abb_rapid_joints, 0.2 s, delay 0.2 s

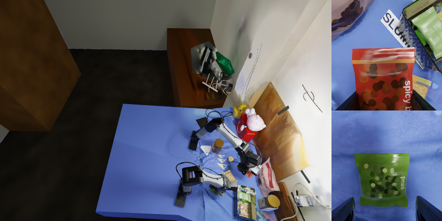R joints 16 86 49 -49 -7 -53, 238 -139 53, 5 15 -99, 93 -36 -1, 61. L joints -28 108 93 -48 0 0, 410 16 154, 40 -20 -90, -47 -88 -1, 49. Camera -34 -550 1382, -19 59 -78, 95 30 0
T_ROB_R: MoveAbsJ [16.1,85.6,49.5,-48.8,-7.4,-52.7], vmax, fine, tool0;
T_ROB_R: g_MoveTo 61.1;
T_ROB_L: MoveAbsJ [-27.8,108.4,93.0,-48.3,-0.3,0.2], vmax, fine, tool0;
T_ROB_L: g_MoveTo 48.6;

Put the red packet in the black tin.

T_ROB_R: g_MoveTo 61.4;
T_ROB_L: MoveAbsJ [-32.3,122.2,110.5,-52.0,7.7,15.8], vmax, fine, tool0;
T_ROB_L: g_MoveTo 46.9;
